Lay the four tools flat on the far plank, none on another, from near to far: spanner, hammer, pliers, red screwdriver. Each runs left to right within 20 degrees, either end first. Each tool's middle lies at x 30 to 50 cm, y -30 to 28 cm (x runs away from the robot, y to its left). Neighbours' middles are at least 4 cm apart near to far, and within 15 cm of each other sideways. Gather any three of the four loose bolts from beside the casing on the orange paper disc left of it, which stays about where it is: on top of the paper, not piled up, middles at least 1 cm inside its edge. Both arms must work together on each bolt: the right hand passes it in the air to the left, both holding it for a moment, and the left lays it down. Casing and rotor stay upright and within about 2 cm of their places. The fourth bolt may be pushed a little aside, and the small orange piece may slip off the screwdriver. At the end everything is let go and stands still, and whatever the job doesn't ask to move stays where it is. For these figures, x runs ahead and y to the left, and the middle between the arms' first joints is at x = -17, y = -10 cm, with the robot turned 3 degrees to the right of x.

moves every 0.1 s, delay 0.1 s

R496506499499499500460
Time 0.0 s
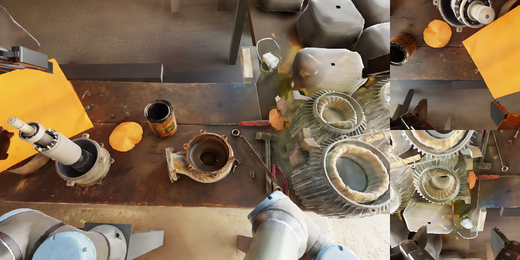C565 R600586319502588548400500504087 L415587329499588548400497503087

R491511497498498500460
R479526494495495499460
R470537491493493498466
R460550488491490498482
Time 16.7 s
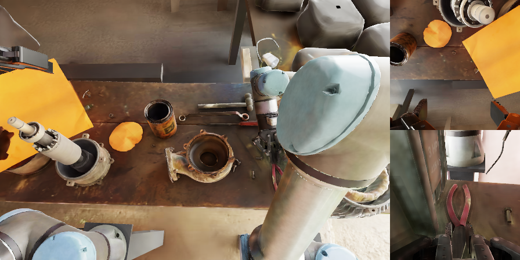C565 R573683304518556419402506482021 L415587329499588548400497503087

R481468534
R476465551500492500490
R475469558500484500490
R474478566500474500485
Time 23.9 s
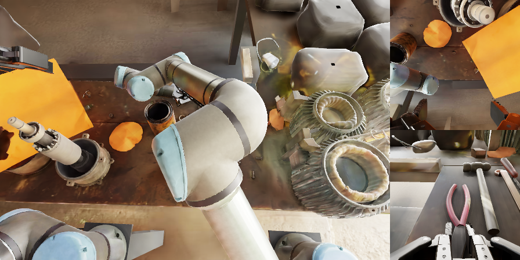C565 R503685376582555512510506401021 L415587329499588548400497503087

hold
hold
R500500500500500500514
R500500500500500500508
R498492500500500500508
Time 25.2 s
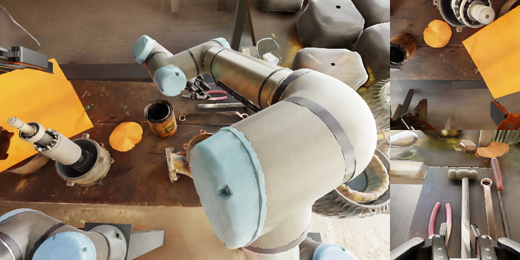C565 R518668365557582508507505400035 L415587329499588548400497503087

R568497466497501522500
R568498466497501521500
R568500466498501521500
R561509469498501520500
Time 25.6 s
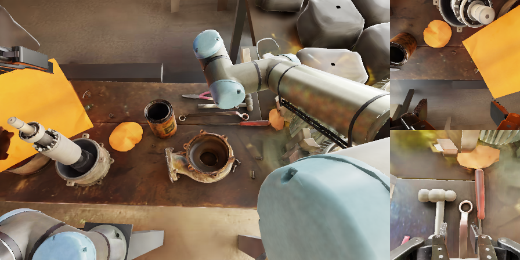C565 R543667353533594504505502400035 L415587329499588548400497503087

R555516472498501522500
R536526481498501520500
R522530488498501519500
R507526496499501511500
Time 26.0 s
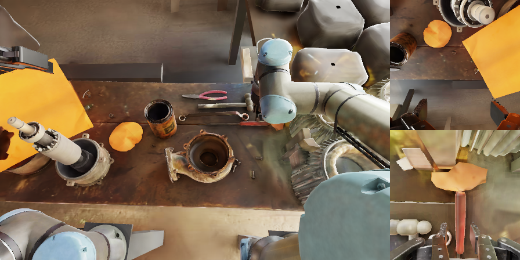C565 R561676343505600501503500400035 L415587329499588548400497503087

R504519499499501505500
R500508500
R500504500
hold
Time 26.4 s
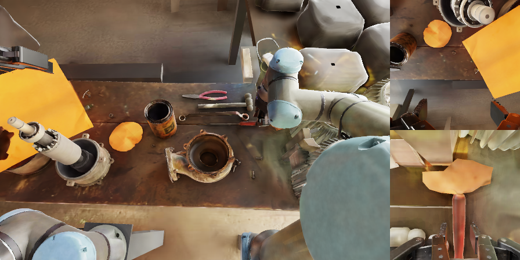C565 R562680343500600500502500400035 L415587329499588548400497503087

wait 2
R499507500
R498515499500499500500
R499519499
R499518499
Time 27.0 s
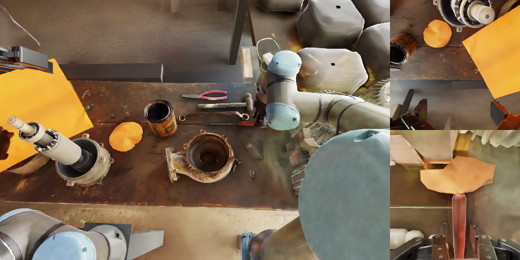C565 R561684343501600500503500400035 L415587329499588548400497503087

R500510500
R500505499
R500500500500500500465
R500500500500500500465
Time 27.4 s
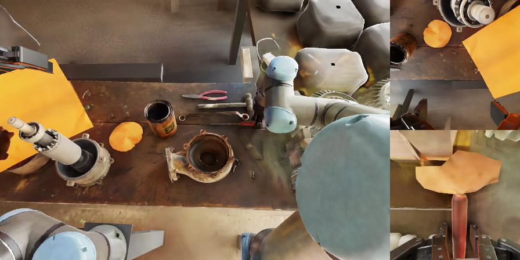C565 R561687343501600500503500400034 L415587329499588548400497503087

R500500500500500500466
R500500500500500500480
R500500500500500500480
R500500500500500500480
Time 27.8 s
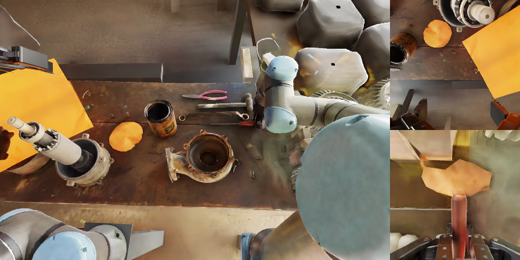C565 R561687343501600500503500400020 L415587329499588548400497503087

hold
R500492500
R499485500
R497467505
R494456510
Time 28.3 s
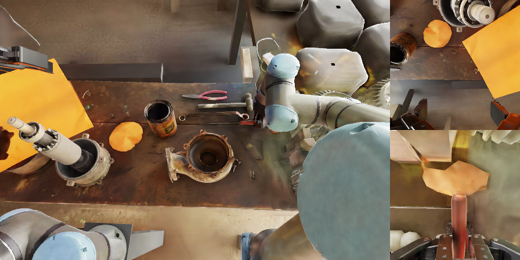C565 R561682343500600499503499400020 L415587329499588548400497503087

R486457532
R478467549
R472484565
R472494567
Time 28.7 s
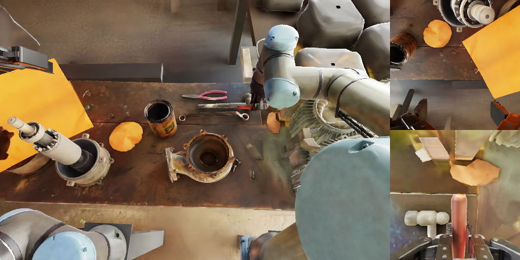C565 R554669358501600500503500400020 L415587329499588548400497503087

R472506570
R472510569500501500490
R476522558
R481531547
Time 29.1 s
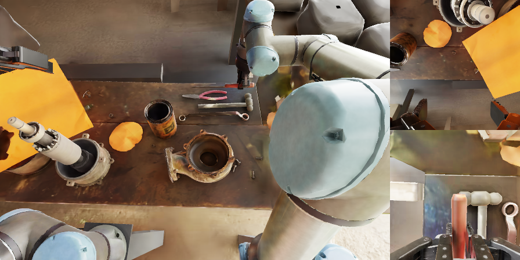C565 R544672383500600500502500400020 L415587329499588548400497503087

R489536526
R494533515
R498525503
R499519501
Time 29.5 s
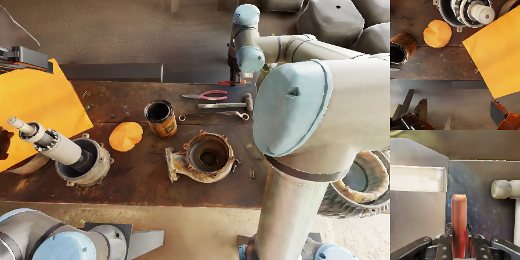C565 R541684390500600500502500400020 L415587329499588548400497503087

R500509499
R500504500
hold
hold
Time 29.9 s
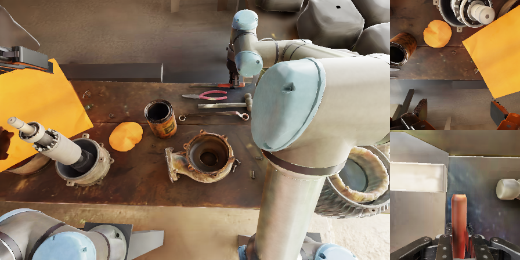C565 R541686390500600500502500400020 L415587329499588548400497503087

R500500500500500500514
R500500500500500500510
R500494500500500500510
R500487500
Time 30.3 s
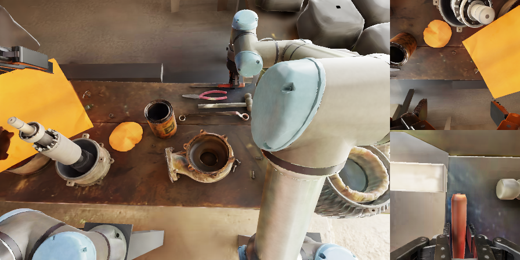C565 R541686390500600499502499400031 L415587329499588548400497503087

R501468496500501499490
R503454492501501497491
R508449474501501495491
R513455458500501495500
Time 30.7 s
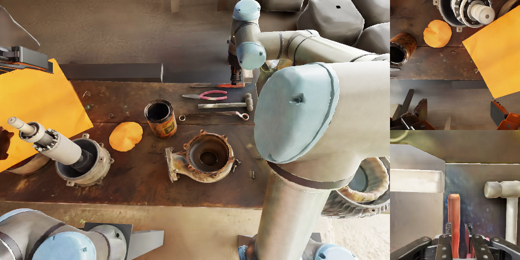C565 R542675387503600500501500400021 L415587329499588548400497503087

R517471440500501495500
R519483435500501496500
R521494431500501495500
R521496431500501496500
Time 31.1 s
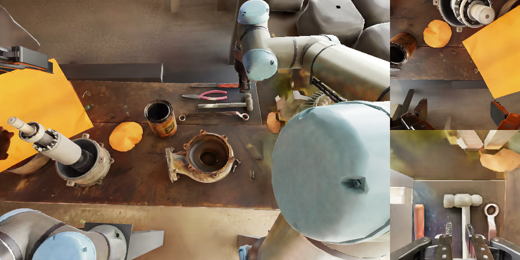C565 R548665366509600499500499400021 L415587329499588548400497503087

R521498431500500495500
R521498431501500496500
R521498431501500496500
R521499430500501496500
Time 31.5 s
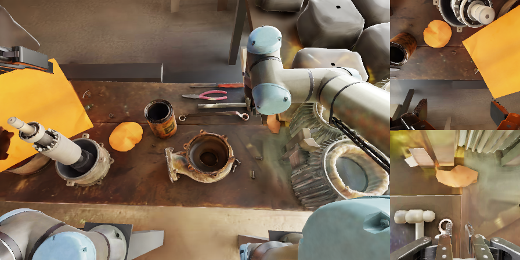C565 R557665338515599500499500400021 L415587329499588548400497503087

R520504432500501496500
R520510433500501495500
R516523444500501496500
R513531455500501495500
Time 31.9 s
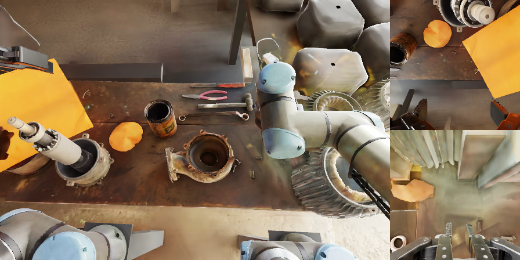C565 R564668314521598499498500400021 L415587329499588548400497503087

R506535474500501496500
R503533485500500497500
R500525496
R500517497
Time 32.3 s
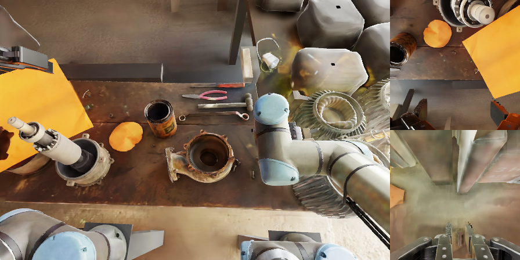C565 R565680307524597499498499400021 L415587329499588548400497503087

R500507499
R500503499
hold
hold
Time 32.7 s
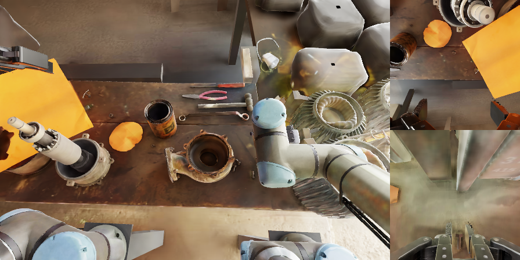C565 R565682307524597499498499400021 L415587329499588548400497503087

R500506499
R499512499500501500500
R499515499
R500513499
R500507499
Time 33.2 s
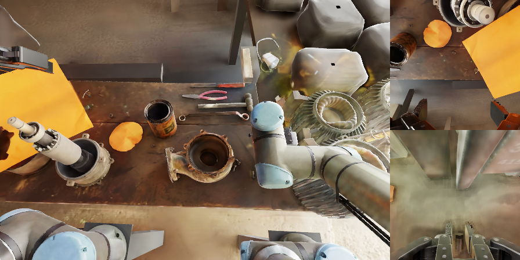C565 R565686307524597499497500400021 L415587329499588548400497503087

R500503499
R500500500500500500479
R500500500500500500479
R500500500500500500480
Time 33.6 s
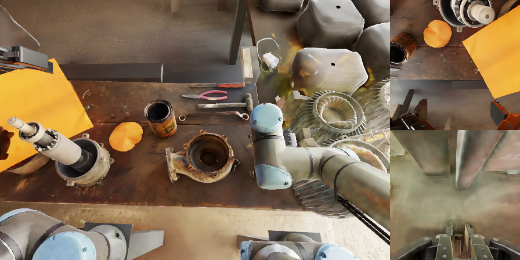C565 R565687307524597499497499400011 L415587329499588548400497503087

R500500500500500500488
R500500500500500500488
R500500500500500500488
R500492500 L507503502499500499460
R500484500 L513506504498500497460
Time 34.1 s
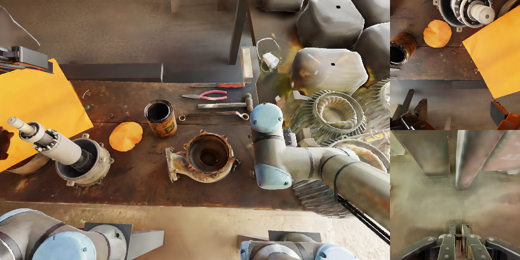C565 R565687306524597498497499400011 L415587329499588548400497503085

R499463505 L531516510495500494460
R497449509 L544523514492500491460
R486442519495508507490 L559530519490500488470
R476448525489515513490 L563532520489499487480
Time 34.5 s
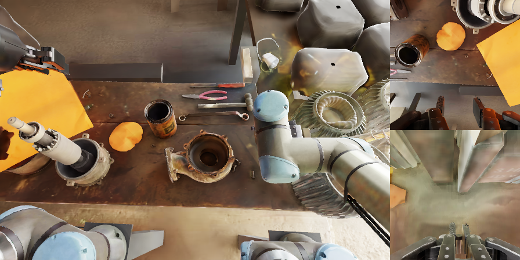C565 R564671309523597497495498400011 L429594333508591540400508503029

R462456536482523521490 L567533521489499486495
R455462539480525523490 L567534521488499487500
R450468544478528526490 L567533521489500486500
R450471543478528525490 L567533521489500487500
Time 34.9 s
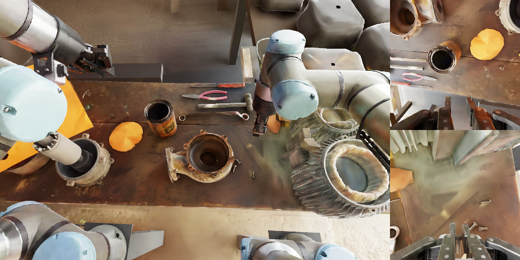C565 R548656323490595471470469410011 L454606341524593527403525499024

R449473544477528525490 L567532521489499486500
R448472544478527525490 L567533521489499487500
R445474543478527525490 L566534520489499487500
R443476541479527525490 L565536519490500488500
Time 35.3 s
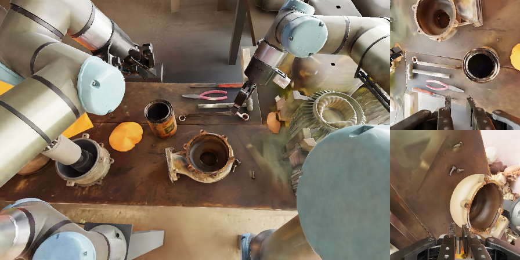C565 R529646339449574457458435437011 L478618349540591515409541494024

R448484530479526523490 L559537516490500488500
R455490520481524522490 L553536513491500488500
R467498508484519518490 L540533507491500490500
R474501502487516515490 L531530504492499491500
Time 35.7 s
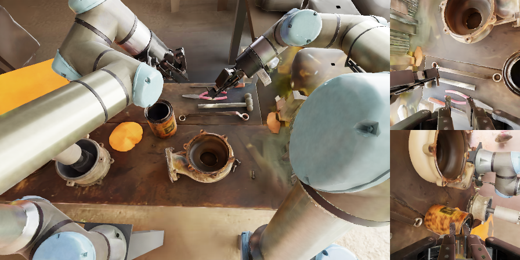C565 R511641347419545462466412468011 L498631354553585505416553488024

R484504498492510509490 L519522501495499495500
R489504497495506505490 L512515500497500497500
R495503498 L505507500
R497501499 L502504500
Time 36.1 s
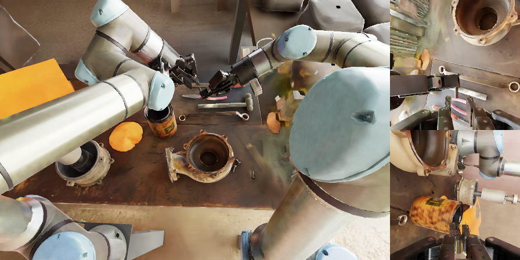C565 R507642346413535467471407478011 L503638354557582500419556485024

hold
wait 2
L505505500
L509511500
L511515499
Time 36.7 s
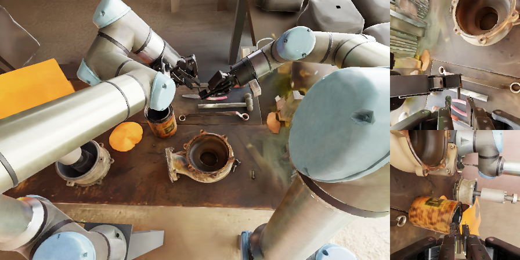C565 R507642346412535467471407478011 L504639354557582501419557486024

L509515499
L505509499500500500476
L502504499500500500476
L500501499500500500478
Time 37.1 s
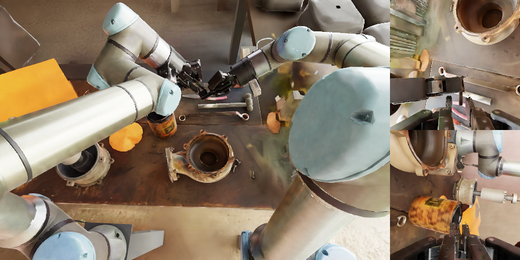C565 R507642346412535467471407478011 L507642354557582501419557486014

L501500499500500500493
L501499499500500500495
L501499499500500500495
L501499499500500500495
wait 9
R500500500500500500514
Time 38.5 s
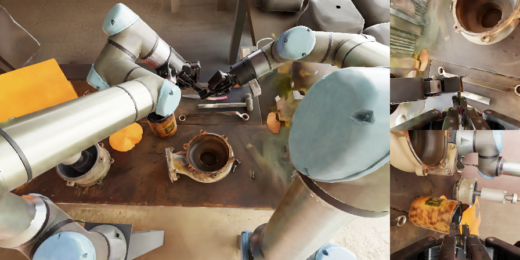C565 R507642346412535467471407478011 L506643354557582501419556485005

R500500500500500500510
R506498499500500500510
R512496499
R530495494501503490500 L495498503500500502495
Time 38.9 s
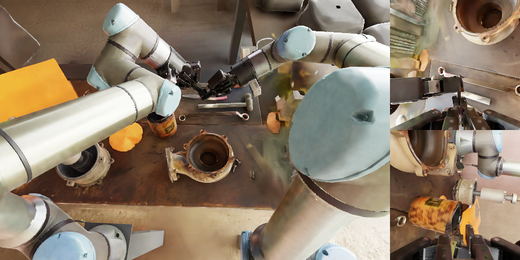C565 R508642346412535467471407479021 L507643354557582501419557485005

R542495490501506481500 L489498507499500504495
R550504472500509473500 L469497508498500507495
R548512459500509472500 L453498506498500508495
R543521446500508473500 L435500501498500510495
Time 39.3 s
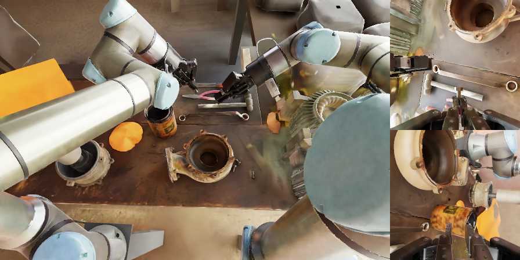C565 R524643338423559474444419482021 L497642356551586499415550484005

R538523444500507475500 L429501499498500511495
R535526442500508476500 L426506491497500512495
R534527442501508475500 L427510485497500513495
R534528442501508475500 L432518475496500513495
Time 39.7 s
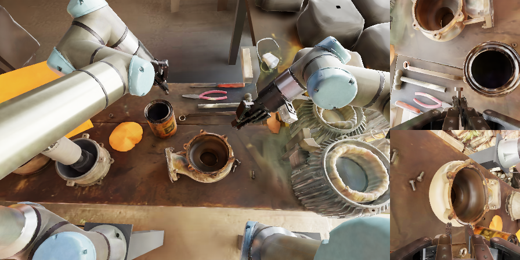C565 R537652317443580481420441488021 L472644353538592496409537483005

R533528442500508475500 L435523469496500513495
R531532445500509475500 L443533465496500514495
R529537447500509474500 L447540464497500515495
R522542458500508474500 L459551470497500514495
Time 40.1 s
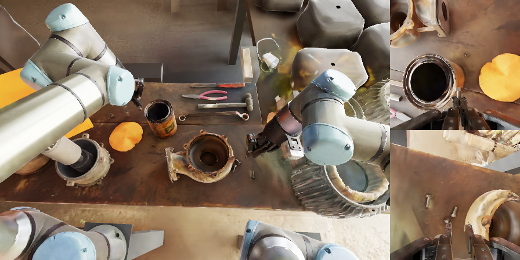C565 R549664297470594486405469498021 L450654341521597491404519482005

R517543466500508474500 L466558476497500513495
R509540480500506479500 L478559485497500511495
R505535487500505484500 L484555489497500510495
R501525495500502492500 L491543495498500506495
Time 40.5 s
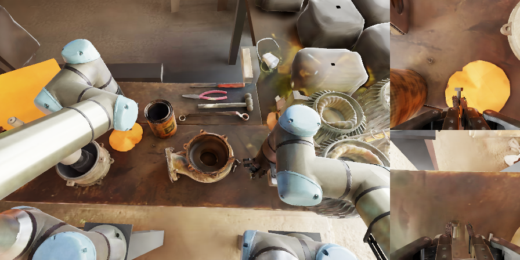C565 R553678288496599488400497506021 L440674335507599488402504481005

R500517496500501496500 L492535496498500505495
R500507498 L495523498
R500503499 L496517497
L499509499
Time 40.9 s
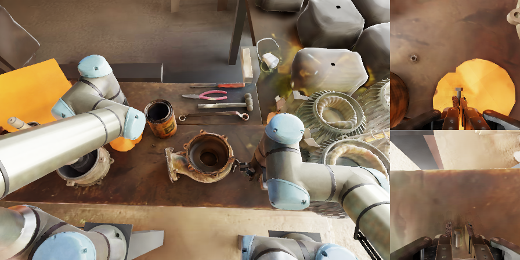C565 R553682287499599488400500507021 L439684334503599486402500481005

L499505499
hold
hold
hold
